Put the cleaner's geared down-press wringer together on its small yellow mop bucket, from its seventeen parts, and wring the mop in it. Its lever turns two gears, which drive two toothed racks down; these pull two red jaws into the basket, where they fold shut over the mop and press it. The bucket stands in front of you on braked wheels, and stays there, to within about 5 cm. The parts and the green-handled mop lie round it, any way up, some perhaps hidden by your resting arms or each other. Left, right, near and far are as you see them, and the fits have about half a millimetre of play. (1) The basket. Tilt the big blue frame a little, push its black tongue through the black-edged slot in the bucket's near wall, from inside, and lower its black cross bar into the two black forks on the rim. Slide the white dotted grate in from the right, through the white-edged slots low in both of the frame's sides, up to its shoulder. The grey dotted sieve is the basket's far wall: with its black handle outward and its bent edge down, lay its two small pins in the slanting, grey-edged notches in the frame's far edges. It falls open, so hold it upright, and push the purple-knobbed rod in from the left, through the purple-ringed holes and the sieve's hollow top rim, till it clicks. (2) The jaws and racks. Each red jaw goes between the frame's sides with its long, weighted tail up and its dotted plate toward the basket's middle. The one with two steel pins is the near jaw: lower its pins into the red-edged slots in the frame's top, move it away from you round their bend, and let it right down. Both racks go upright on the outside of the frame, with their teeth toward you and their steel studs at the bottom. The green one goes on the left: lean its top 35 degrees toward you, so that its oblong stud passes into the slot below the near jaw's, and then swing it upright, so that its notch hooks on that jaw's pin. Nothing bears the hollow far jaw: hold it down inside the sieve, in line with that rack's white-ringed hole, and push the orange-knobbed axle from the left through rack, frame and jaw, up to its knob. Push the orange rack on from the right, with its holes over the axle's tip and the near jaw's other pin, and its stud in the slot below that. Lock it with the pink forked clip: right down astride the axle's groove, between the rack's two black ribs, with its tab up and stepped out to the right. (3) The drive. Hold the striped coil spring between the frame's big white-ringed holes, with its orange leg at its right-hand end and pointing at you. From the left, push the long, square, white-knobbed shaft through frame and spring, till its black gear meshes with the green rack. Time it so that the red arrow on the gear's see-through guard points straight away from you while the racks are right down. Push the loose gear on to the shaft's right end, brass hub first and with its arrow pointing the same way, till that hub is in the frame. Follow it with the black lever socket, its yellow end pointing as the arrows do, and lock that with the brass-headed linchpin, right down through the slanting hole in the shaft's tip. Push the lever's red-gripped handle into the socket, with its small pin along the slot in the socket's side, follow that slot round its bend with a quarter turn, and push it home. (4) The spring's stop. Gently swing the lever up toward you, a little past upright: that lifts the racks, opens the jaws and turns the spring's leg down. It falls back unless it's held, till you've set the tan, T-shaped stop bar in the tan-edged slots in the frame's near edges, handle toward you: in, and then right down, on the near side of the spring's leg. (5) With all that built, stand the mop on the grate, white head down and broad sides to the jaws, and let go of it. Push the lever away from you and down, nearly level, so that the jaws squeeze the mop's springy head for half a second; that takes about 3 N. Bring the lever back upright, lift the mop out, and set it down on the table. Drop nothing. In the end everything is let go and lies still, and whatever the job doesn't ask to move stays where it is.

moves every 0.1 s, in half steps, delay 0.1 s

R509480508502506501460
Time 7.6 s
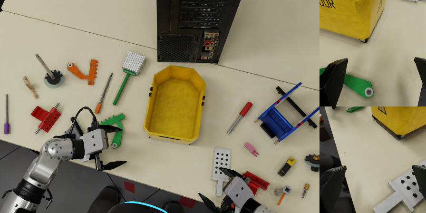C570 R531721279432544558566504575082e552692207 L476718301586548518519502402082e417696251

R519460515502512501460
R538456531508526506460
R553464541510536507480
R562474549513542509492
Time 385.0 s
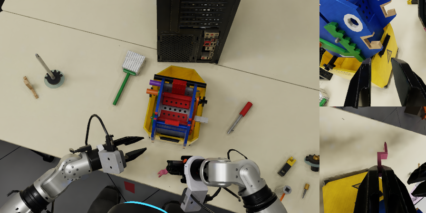C570 R504710285442580515419442492004e558682247 L490703301591521537523551417024e415693251

L490490544548498514500
L492490544546498514500
L492490544546496514500
L492490544546496514500
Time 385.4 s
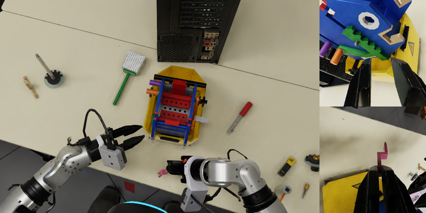C570 R504710285442580515419442492004e558682247 L489701308589516542518573434024e417693254

L489490543546498514500
L490490544545498512500
L492490544545498512500
L492490544545498512500
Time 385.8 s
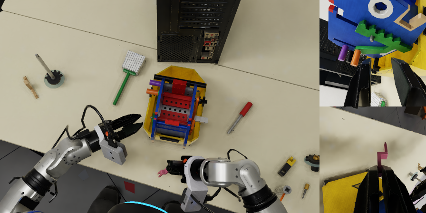C570 R504710285442580515419442492004e558682247 L488698314588510546513589456024e418694258

L491492542544498515500
L491492542543498513500
L492492538539496512500
L492494531529496508500
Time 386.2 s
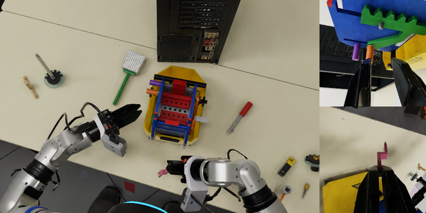C570 R504710285442580515419442492004e558682247 L487696321588504548505598481024e420694263

L497496526521498507500
L503496524514498504500
L506496521511498503500
L506496521511498503500
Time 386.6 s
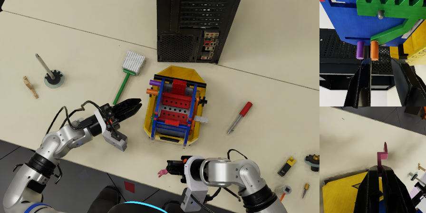C570 R504710285442580515419442492004e558682247 L488696324587502548502600493024e422694266

L506494521511498503500
L505494519511496501500
L502496514506496500500
L498496513
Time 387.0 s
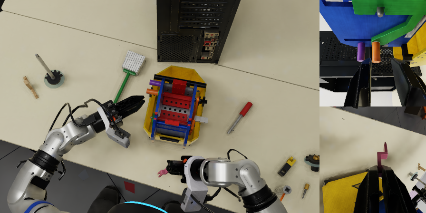C570 R504710285442580515419442492004e558682247 L490696326588501548500600497024e423694268

L495494512
L497492511
L496492509
L496492509
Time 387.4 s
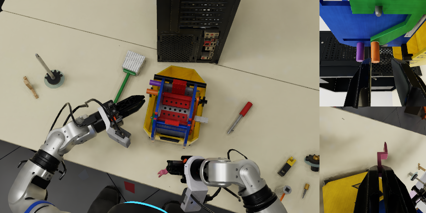C570 R504710285442580515419442492004e558682247 L490696326588501548500600498024e423694268

L496496507
L497496505
L499496504
hold
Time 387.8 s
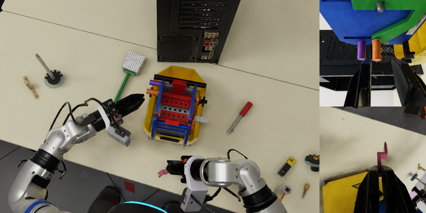C570 R504710285442580515419442492004e558682247 L489695327587500549500600499024e424694268

hold
hold
hold
L507498504
L517496508
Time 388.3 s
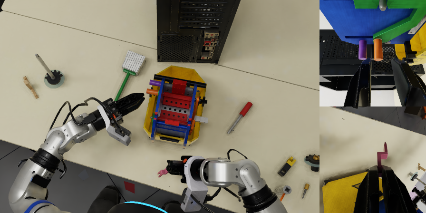C570 R504710285442580515419442492004e558682247 L490695328587500549501600499024e424694269

L514498506
L514504506
L514506506
L517506508
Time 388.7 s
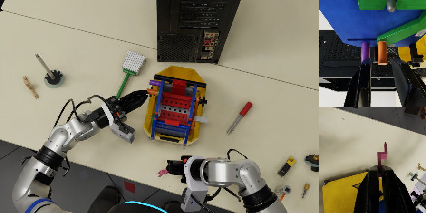C570 R504710285442580515419442492004e558682247 L492694329587499550501600500024e426695270

L517506508
L512506505
L512506505
L512504507
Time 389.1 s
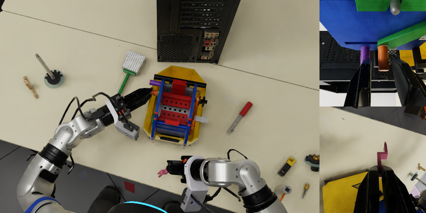C570 R504710285442580515419442492004e558682247 L494694330587499550501600499024e427695272

L512504505
L506504500
L502504499501502502477
L501502498500502500477
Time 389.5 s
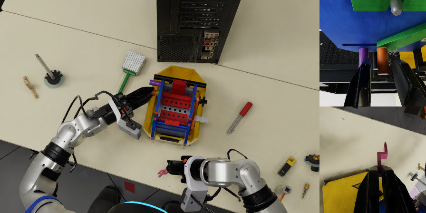C570 R504710285442580515419442492004e558682247 L496694331587500550501600499018e429695273

L501502498500502500489
L501502498500500500490
L501502498500500500490
hold
hold
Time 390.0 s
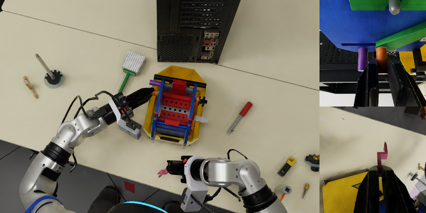C570 R504710285442580515419442492004e558681246 L496694331587499550501600499012e429695273

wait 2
R511472501505504496497 L504500499
R523446500508508491497 L506500498
R521424502513512486497 L506500498
R514420504514516484497 L504500499
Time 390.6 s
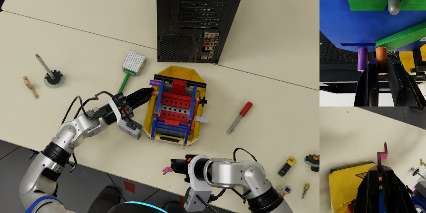C570 R508704286447582521415447492004e560677246 L496694332586499550501600499012e429696273

R507432504513516486497 L504500499
R509434504513518486497 L505500496
R512430507513520482497 L503500497
R513436509514518484497 L503500497
